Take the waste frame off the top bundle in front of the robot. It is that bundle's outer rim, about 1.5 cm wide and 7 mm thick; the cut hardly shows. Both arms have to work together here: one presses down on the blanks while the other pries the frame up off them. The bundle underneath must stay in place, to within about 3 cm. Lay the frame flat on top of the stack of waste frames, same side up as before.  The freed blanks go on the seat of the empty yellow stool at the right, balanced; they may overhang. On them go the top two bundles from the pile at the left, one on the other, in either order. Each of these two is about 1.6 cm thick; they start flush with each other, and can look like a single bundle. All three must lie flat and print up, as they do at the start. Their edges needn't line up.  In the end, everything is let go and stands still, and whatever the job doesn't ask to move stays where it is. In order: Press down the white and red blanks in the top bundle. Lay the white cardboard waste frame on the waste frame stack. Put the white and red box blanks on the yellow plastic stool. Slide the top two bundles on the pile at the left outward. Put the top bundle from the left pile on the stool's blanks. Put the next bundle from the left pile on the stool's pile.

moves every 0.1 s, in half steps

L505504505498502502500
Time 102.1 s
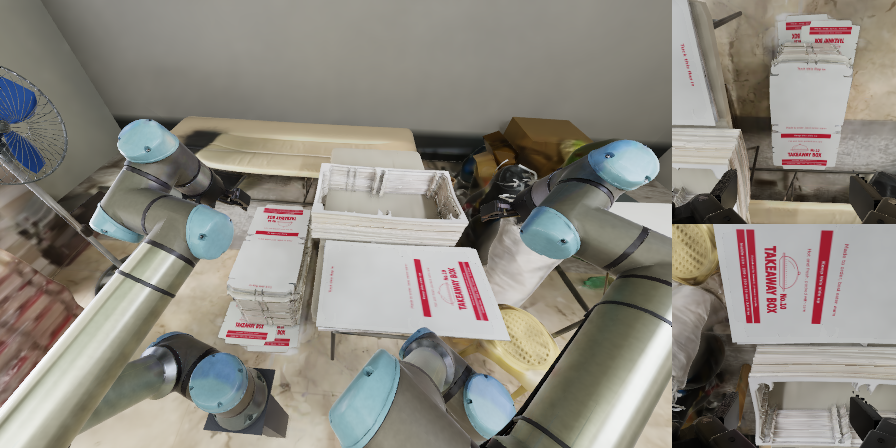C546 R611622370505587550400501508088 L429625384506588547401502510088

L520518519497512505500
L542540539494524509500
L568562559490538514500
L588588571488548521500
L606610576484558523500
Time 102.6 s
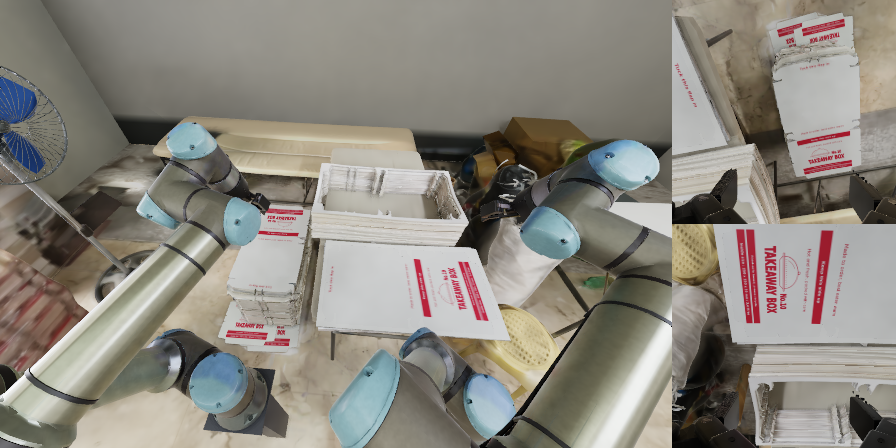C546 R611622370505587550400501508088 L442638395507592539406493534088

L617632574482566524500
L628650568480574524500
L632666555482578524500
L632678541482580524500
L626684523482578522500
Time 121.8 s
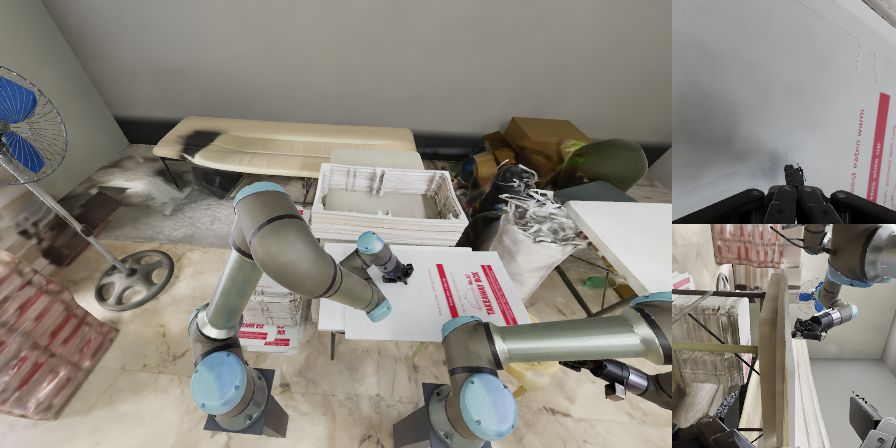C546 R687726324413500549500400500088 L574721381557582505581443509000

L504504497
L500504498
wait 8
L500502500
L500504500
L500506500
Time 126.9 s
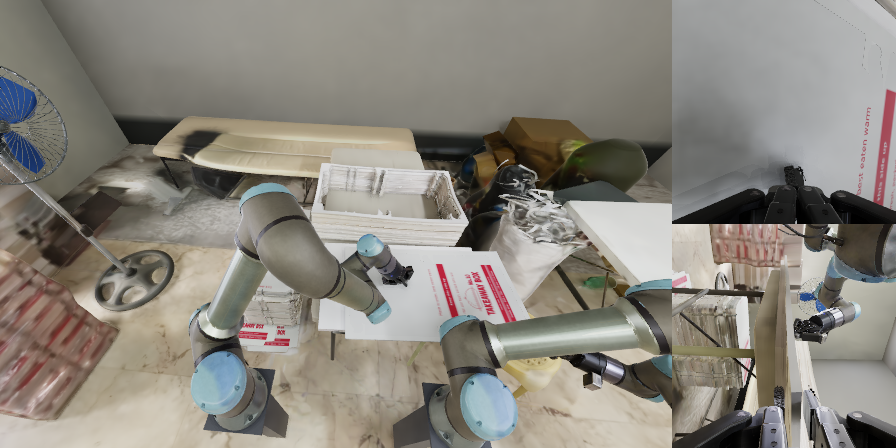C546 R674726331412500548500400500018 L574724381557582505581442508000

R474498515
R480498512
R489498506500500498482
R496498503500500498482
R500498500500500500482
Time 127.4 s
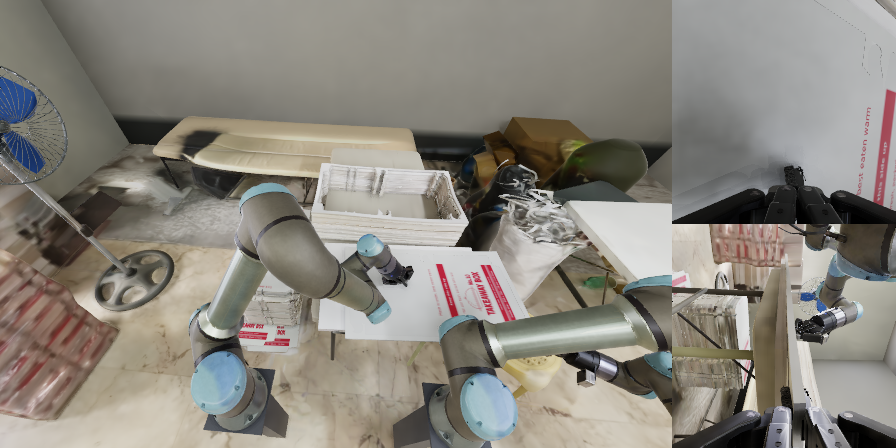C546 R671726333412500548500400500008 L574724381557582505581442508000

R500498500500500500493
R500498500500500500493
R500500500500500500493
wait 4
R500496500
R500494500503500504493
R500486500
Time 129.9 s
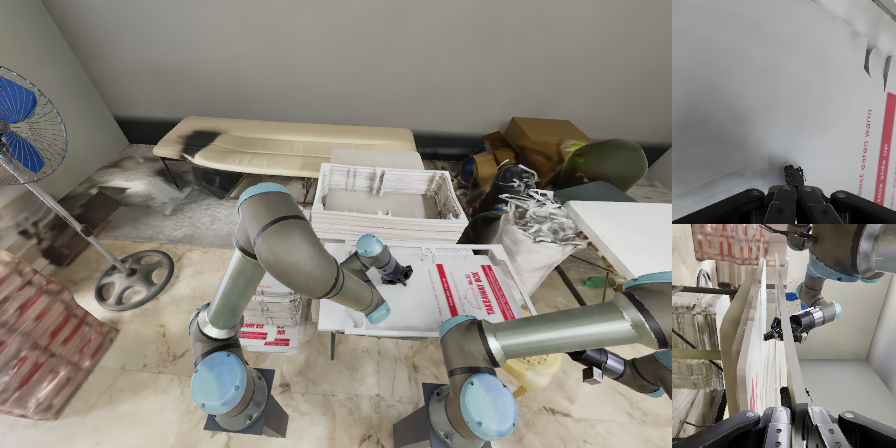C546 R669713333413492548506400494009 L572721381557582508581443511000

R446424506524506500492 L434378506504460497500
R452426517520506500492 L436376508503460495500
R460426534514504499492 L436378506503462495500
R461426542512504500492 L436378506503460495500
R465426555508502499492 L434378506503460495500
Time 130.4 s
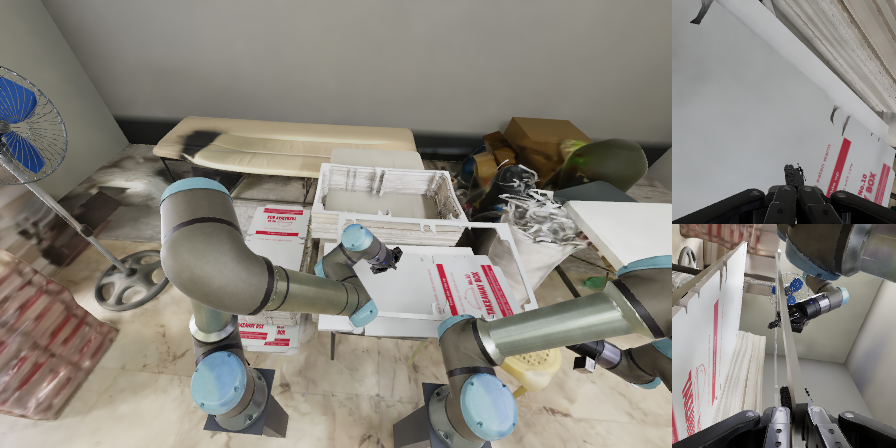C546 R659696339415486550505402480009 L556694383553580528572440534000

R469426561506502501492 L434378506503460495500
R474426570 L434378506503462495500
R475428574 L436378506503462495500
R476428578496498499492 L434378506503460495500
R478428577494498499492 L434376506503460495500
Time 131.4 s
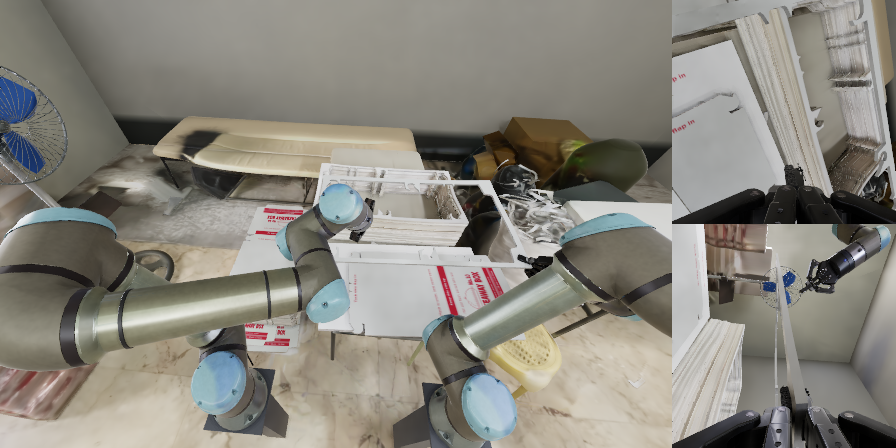C546 R647663371412489547506401489008 L526640386530576558536434566000

R493480518 L482464501502490498500
L502498500
hold
hold
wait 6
R504504520
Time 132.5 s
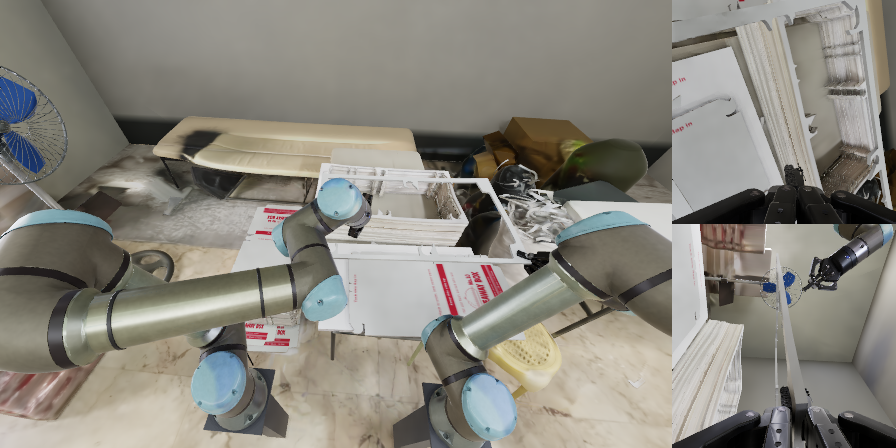C546 R647662372412490547506401490008 L525638386529575559534434567000

R509516570498502500492
R512534642496504501492
R505552704494506501492
R487568747494508499492
R460580758494508499492
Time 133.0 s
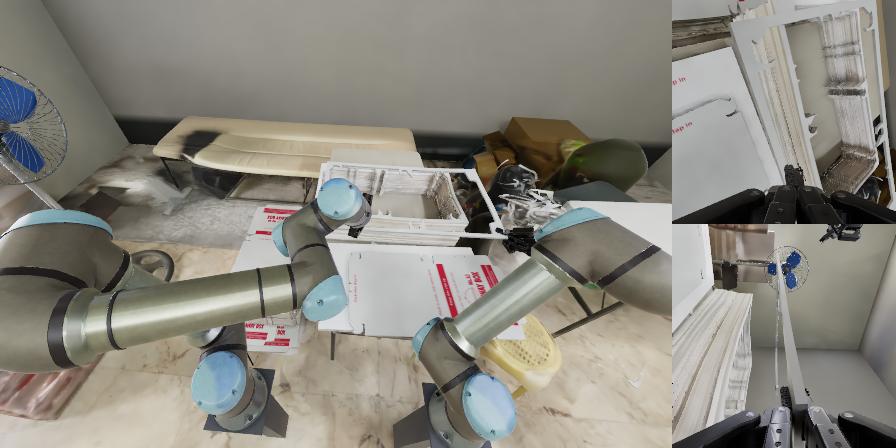C546 R647672411414491551506400493008 L525638386529575559534434567000

R439584743494506499492
R431574698494504499492
R446552628496504499492
R472524558
R492506514
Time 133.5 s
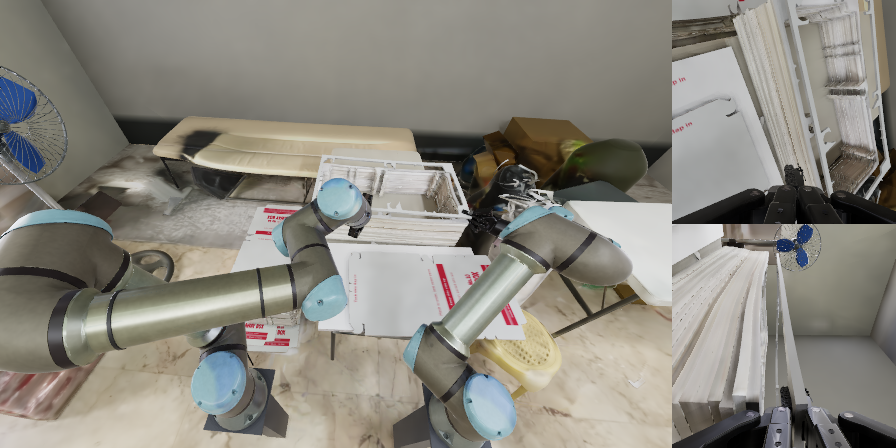C546 R637685444416494554506400497008 L525638386529575559534434567000

hold
hold
hold
R498502500494500489492
R498502500488500480492
R498494502486500478514
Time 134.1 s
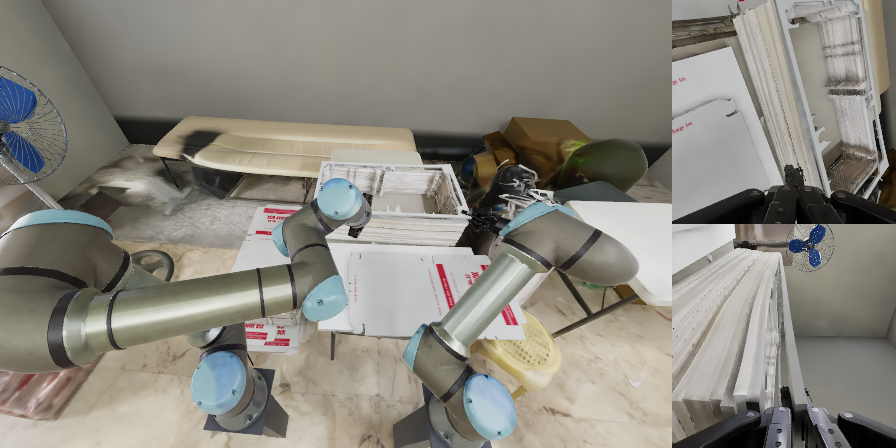C546 R636685444416502554498400501008 L525638386529575559534434567000

R498484502489500484515
R494484503488500482527
R491488504485500476518
R491498506483500473516
R491504506481500473506
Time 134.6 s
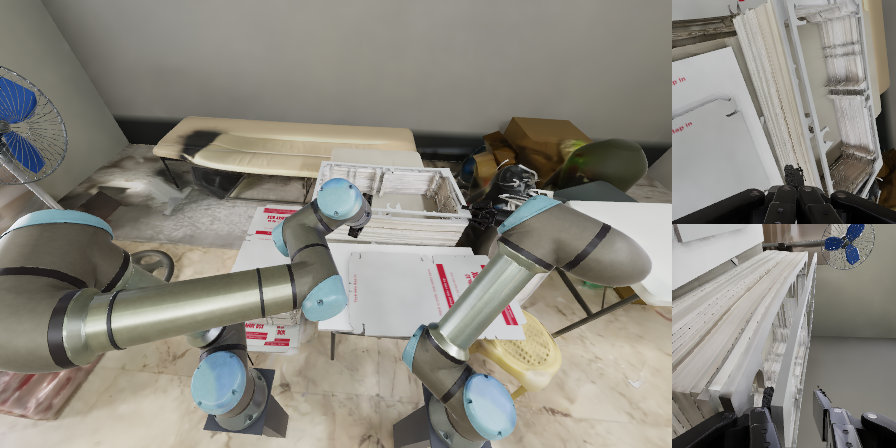C546 R635683445418523552481403512036 L525638386529575559534434567000

R498510500481500473500
R503510495483500473500
R516506489488500482500
R522500486494500491500
R527496483
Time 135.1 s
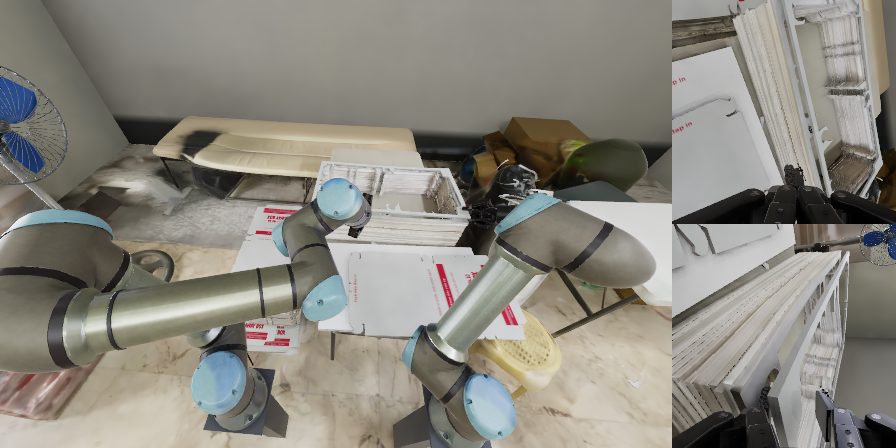C546 R638685443422539549467408522039 L525638386529575559534434567000

R529496482499500496500
R529498482
R530498484499500496500
R528496485
R522498488497500496500
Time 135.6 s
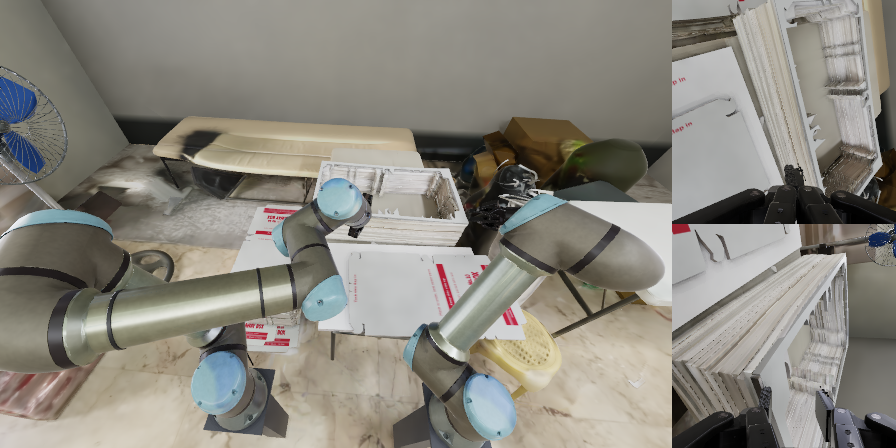C546 R644684439423542549465409522039 L525638386529575559534434567000

R536468477
R555436465
R548440473
R520474488
hold
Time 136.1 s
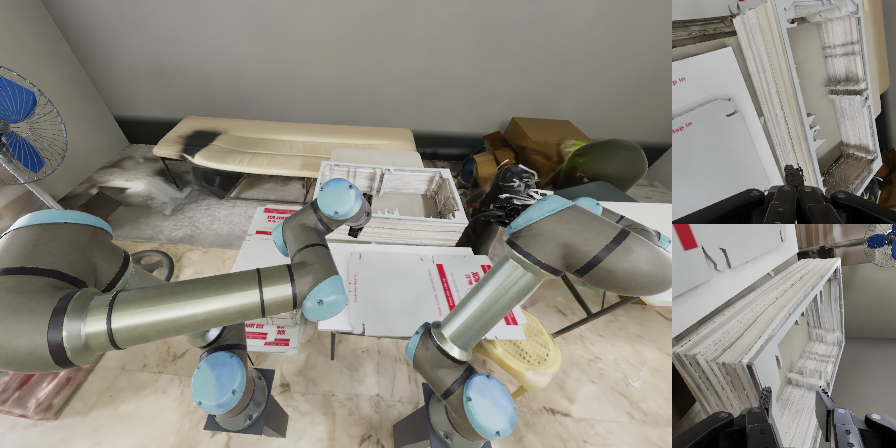C546 R651677434424543548464410523039 L525638386529575559534434567000

hold
R524512463498498500500
R561530391492496501500
R573538358491496504500
R545524404492498503500
R513506469
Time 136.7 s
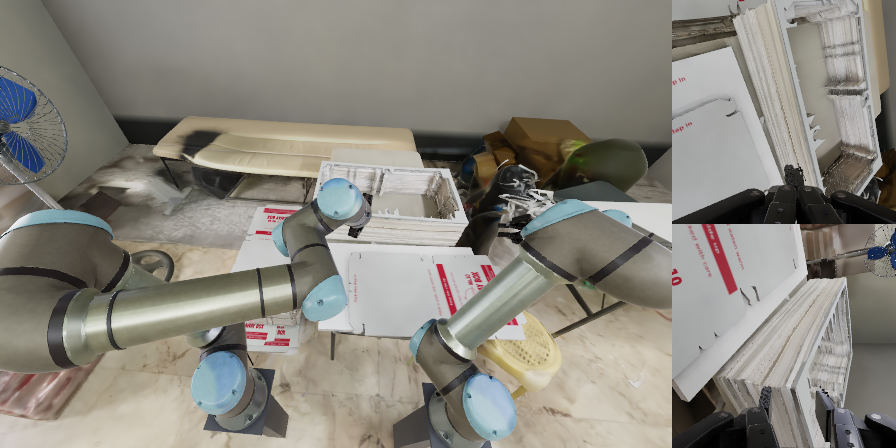C546 R661682416422543545465410527039 L525638386529575559534434567000

hold
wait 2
R512514488
R539552448499494504500
R571604389498490513500
R591646331500484522500
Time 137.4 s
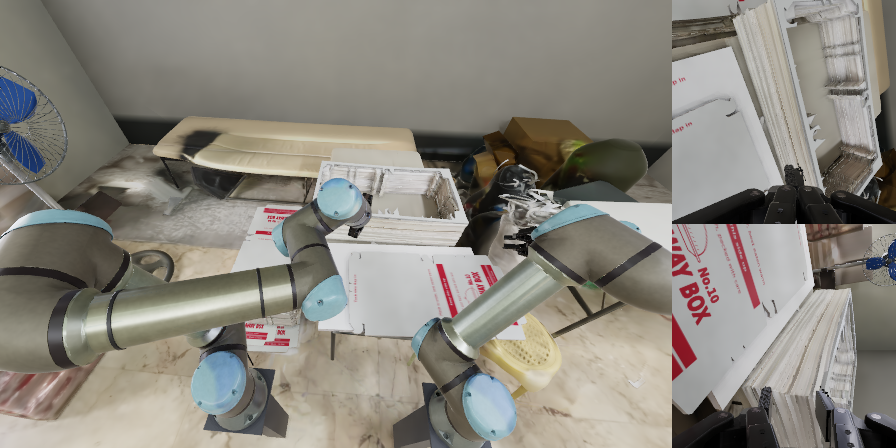C546 R669693403418540541468409526039 L525638386529575559534434567000

R589658290507482529500
R573650269517480538500
R550628267526484540500
R530600287532488541500
R515572328531494533500
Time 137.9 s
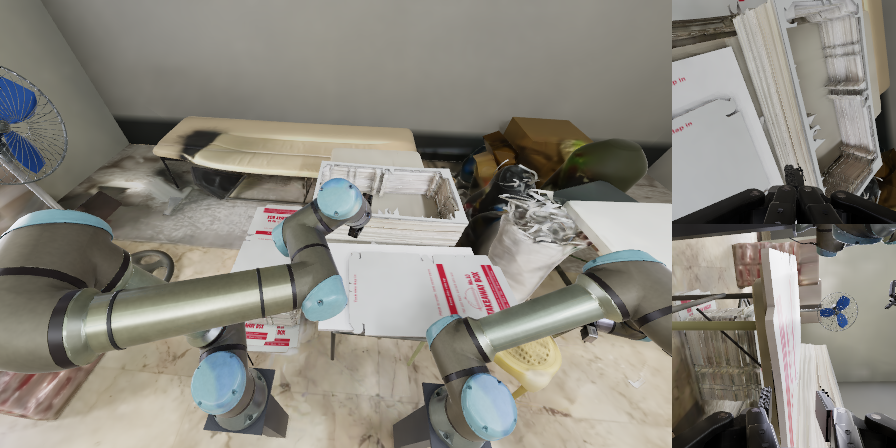C546 R682722354406509534493401507039 L525638386529575559534434567000

R504542391522498522500
R501518451510500510500
R500504488
hold
hold
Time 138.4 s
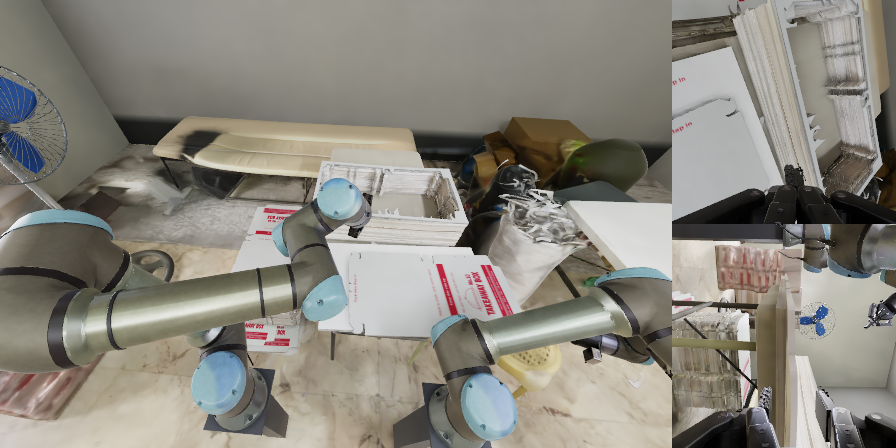C546 R683726344406500534500400500039 L525638386529575559534434567000

hold
R487502505500500500492
R477502508500500500492
R468500512500500500492
R470498512
R470498514
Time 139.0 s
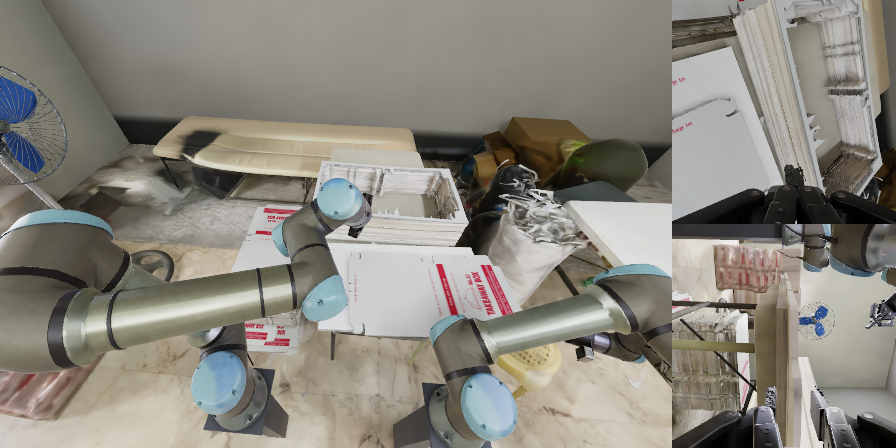C546 R677726346406500533500400500030 L525638386529575559534434567000

R470498514
R470498514
R472498511
R474498511500500500488
R472498511500500500488
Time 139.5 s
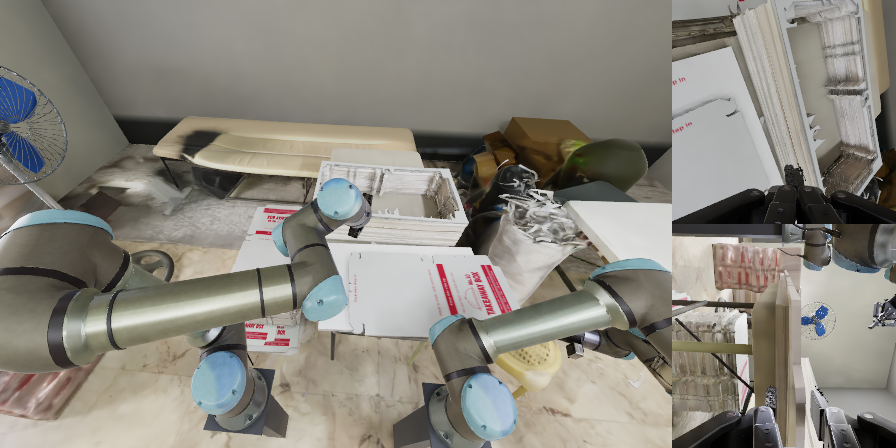C546 R670726348406500533500400500025 L525638386529575559534434567000

R470498512500500500488
R470498512
R470498512
R470500512
R470500512
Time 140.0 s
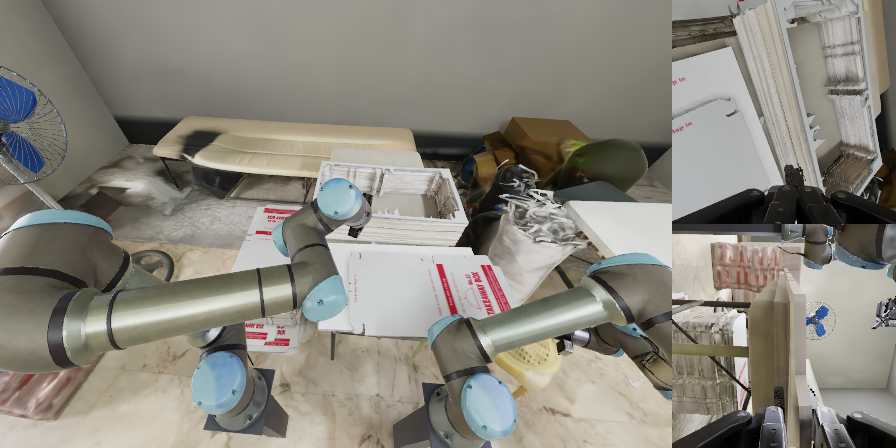C546 R663726351406499533501400500018 L525638386529575559534434567000

R470498512
R481498510500500498482
R491498506500500498482
R500500502500500500482
R500500500500500500492
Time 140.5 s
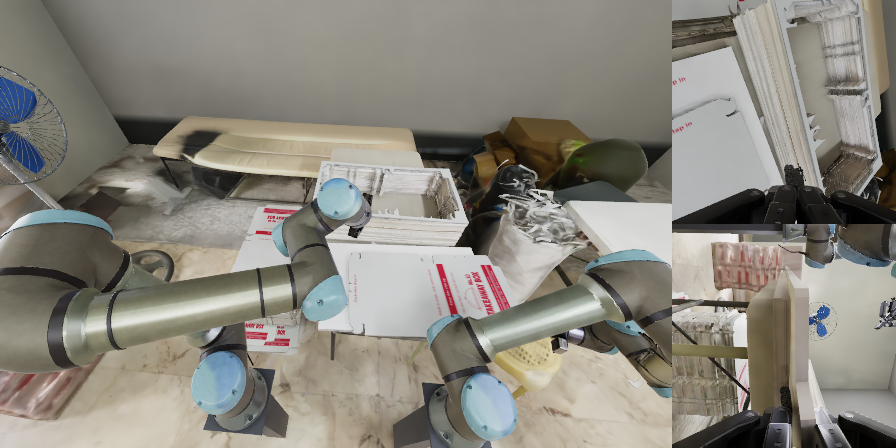C546 R660726352406500533500400500008 L525638386529575559534434567000

R500500500500500500492
R500500500500500500492
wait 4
R502476498499502496492
R503454493499502494492
R522414500496500489492
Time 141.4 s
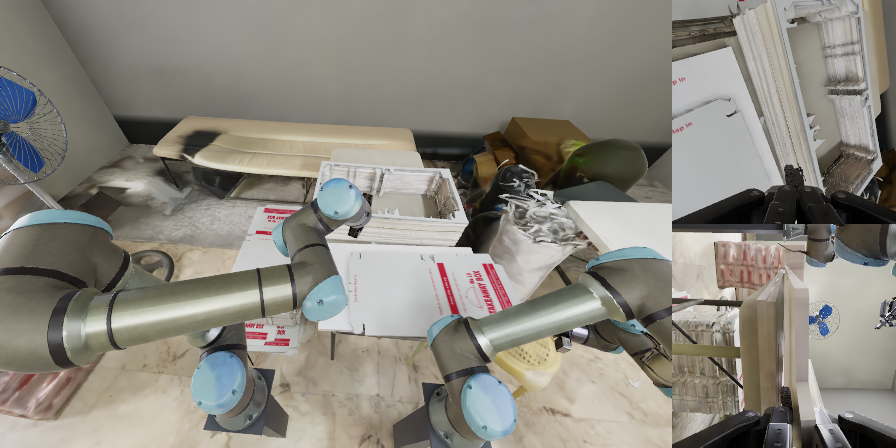C546 R661721352406503534498400501008 L525638386529575559534434567000

R542394508495496487492
R561382519495492485492
R564386525495492487492
R566388528495490487492
R566386528495492485492
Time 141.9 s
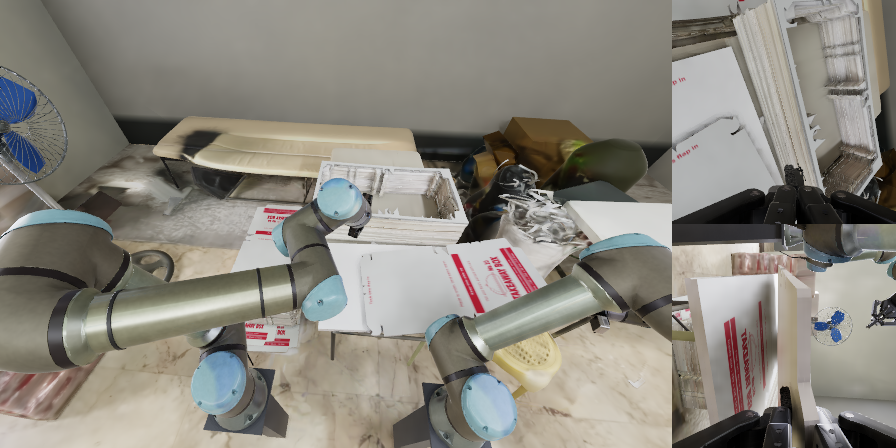C546 R674696356405515528486401504009 L525638386529575559534434567000

R566386524495492485492
R565386523495492485491
R562384519495492483491
R562384517494494481490
R559382509494496479490
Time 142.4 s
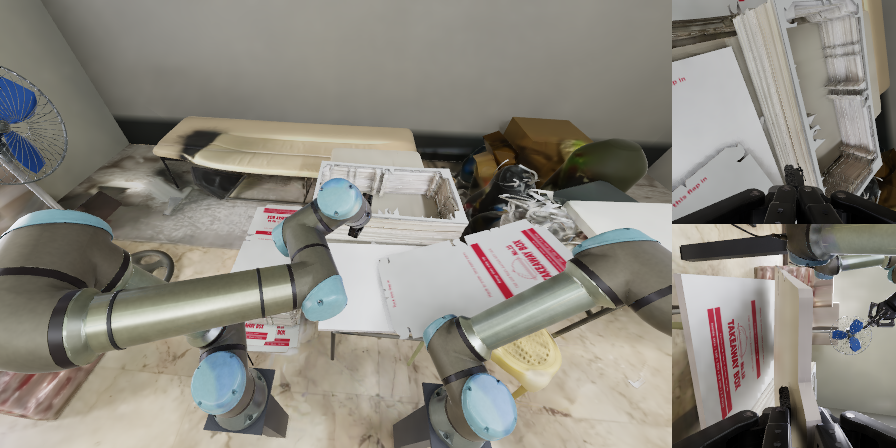C546 R689671361407529522471404507010 L525638386529575559534434567000

R556378506494496477490
R550378497494498477490
R548378493494500477490
R541378482494502477490
R536378475493504475490
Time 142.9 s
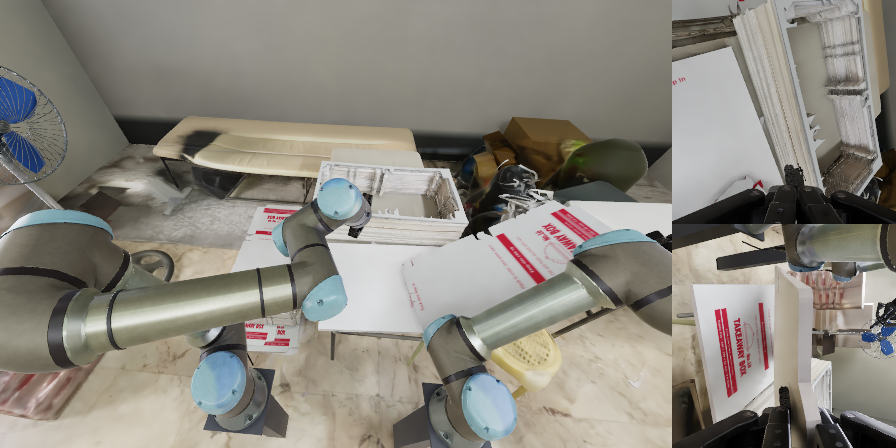C546 R700643360415548519453412511010 L525638386529575559534434567000

R519378480494516479490
R507380493495526483490
R495388474496538489490
R494392446495540487490
R495408418494544487490
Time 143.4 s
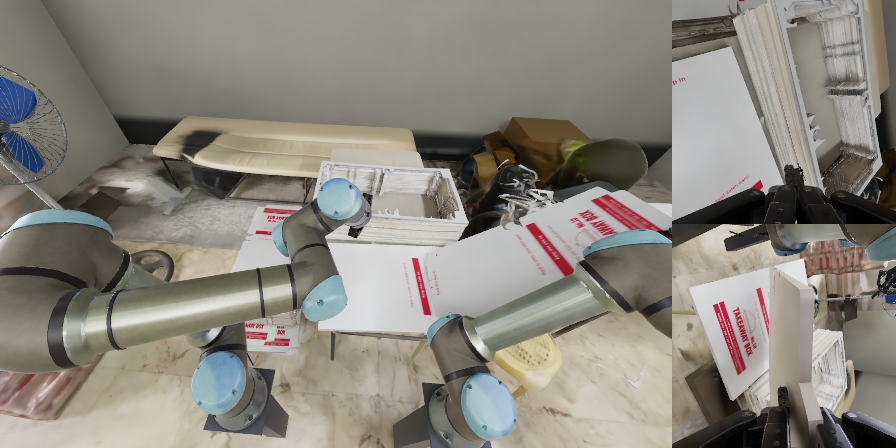C546 R702618352428560535446420526012 L525638386529575559534434567000

R501416416491542485490
R503430418492544489490
R509434425492544489490
R509444437492544491490
R513446447492544491490
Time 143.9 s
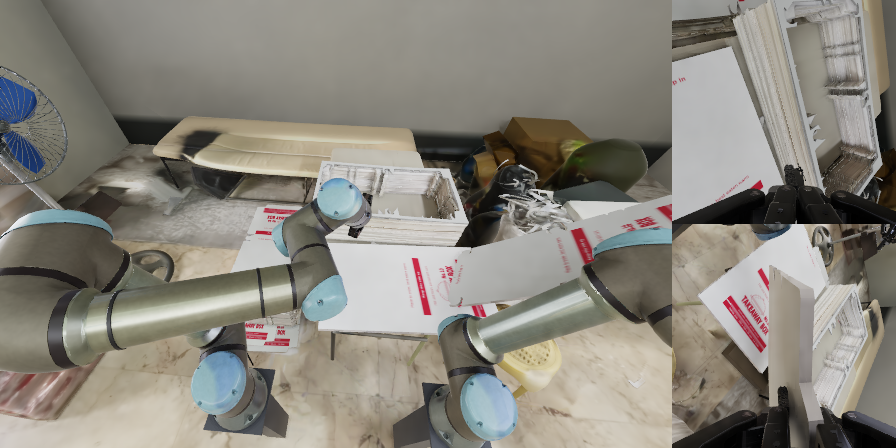C546 R704604335449569552452428549012 L525638386529575559534434567000

R513452461493544493490
R517452470493546493490
R517458483493544495490
R521458490493546497490
R521462502495546497490
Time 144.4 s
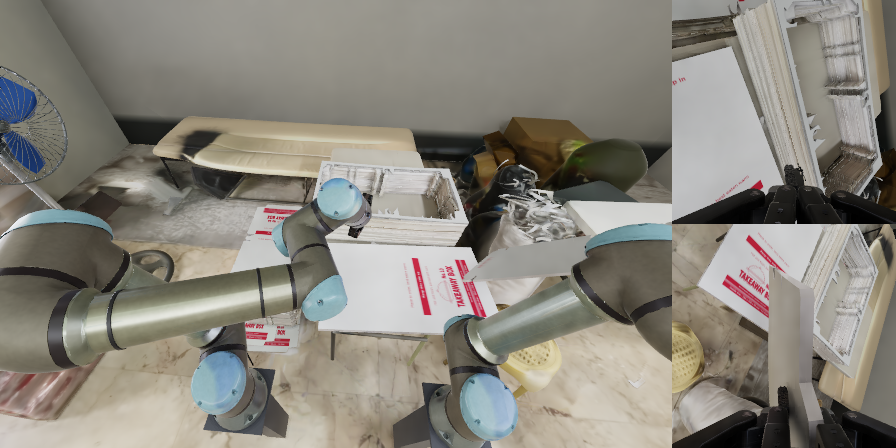C546 R708594329472574561470433568012 L525638386529575559534434567000

R522462510495546497490
R522466522496546499490
R525466528496546501490
R520474529498538500490
R515478526500528498490
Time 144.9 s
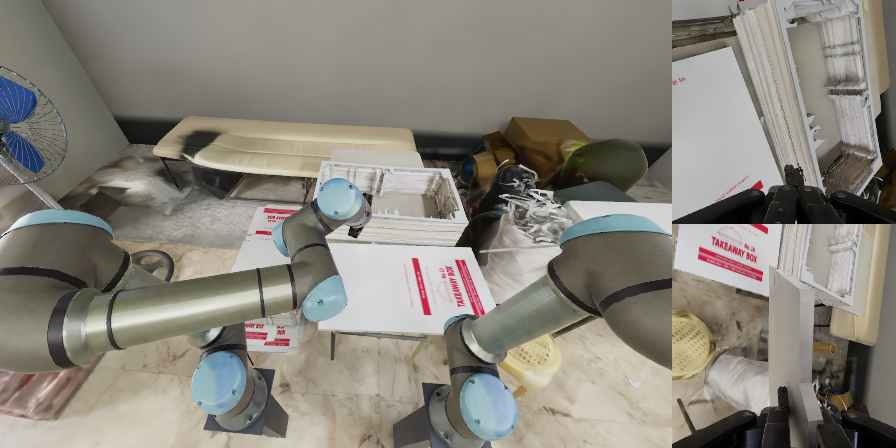C546 R713588334494577564494436576012 L525638386529575559534434567000

R505488515500514498490
R503492508
R498496502
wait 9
R504504499
R514516497
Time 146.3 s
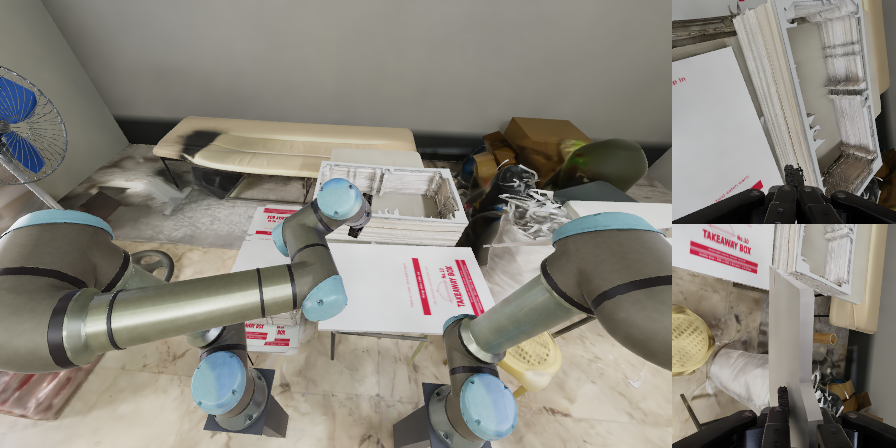C546 R714587335498577564497436577012 L525638386529575559534434567000

R531536492502502500490
R548560487502504502490
R562578482504506501490
R569596479502506502490
R573616476504508499490
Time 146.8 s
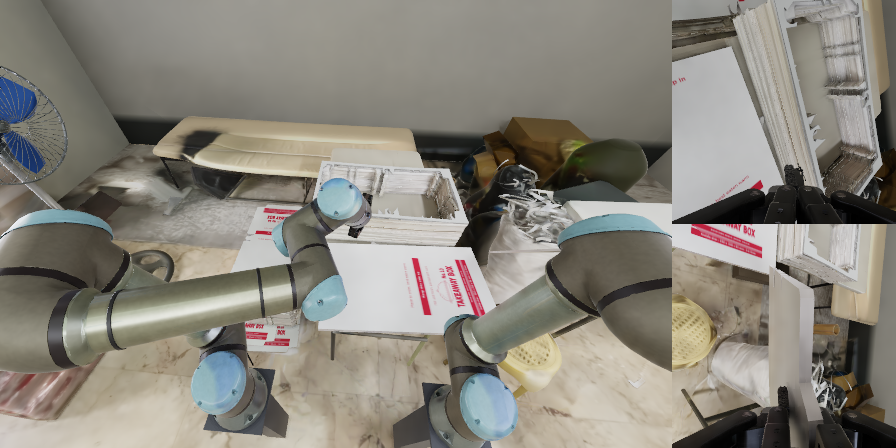C546 R726602332500575566499434575012 L525638386529575559534434567000

R575634474504508501490
R572648472506510501490
R564660472506510501490
R553672470504512499490
R539680470506510499490
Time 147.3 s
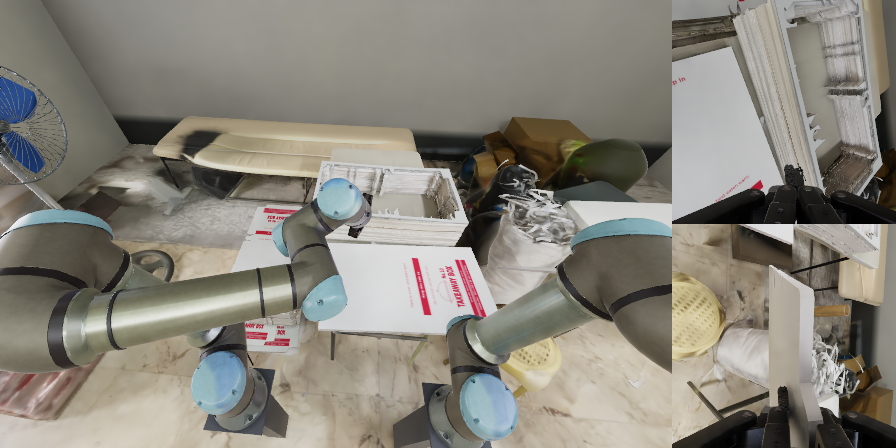C546 R740636326506573568505431573012 L525638386529575559534434567000

R524684473506512499490
R506686477506510501490
R490684481506512501490
R475678484506510501490
R458670492506512501490
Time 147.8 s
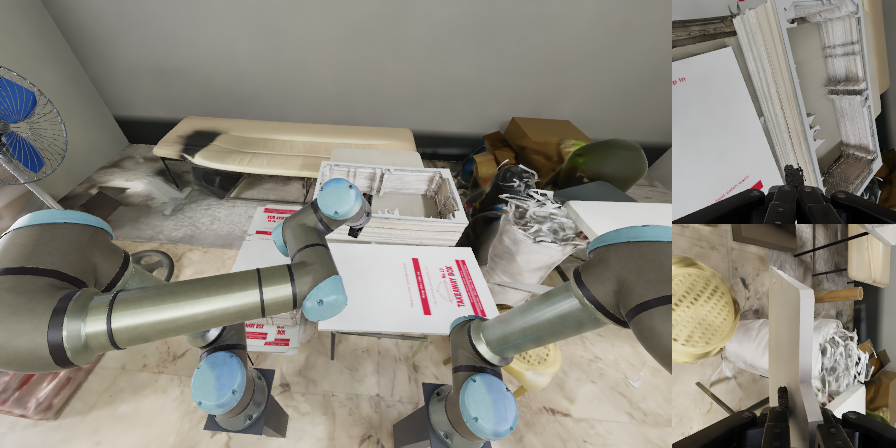C546 R739677322512569571510428569012 L525638386529575559534434567000

R444658496506510501490
R433644500506512499490
R425628504506510499490
R420612509506510499490
R421596513506508501490
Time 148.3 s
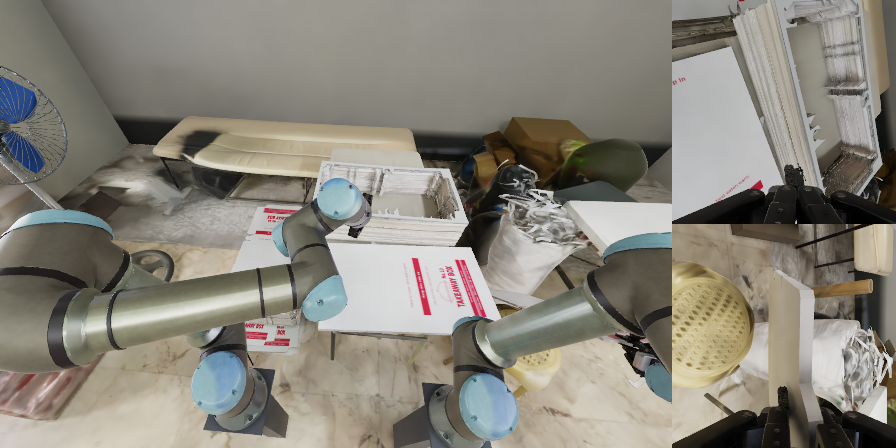C546 R724707323518566573515425564012 L525638386529575559534434567000

R423580514506508501490
R427564513504506501490
R433550512504506499490
R445538512
R459526510
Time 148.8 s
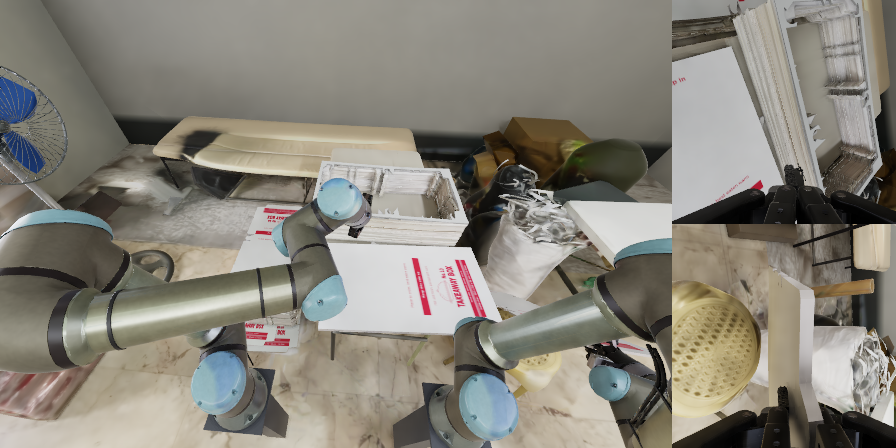C546 R709719326521564574517423562012 L525638386529575559534434567000

R475516507502502502490
R488508502
hold
hold
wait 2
R497510492
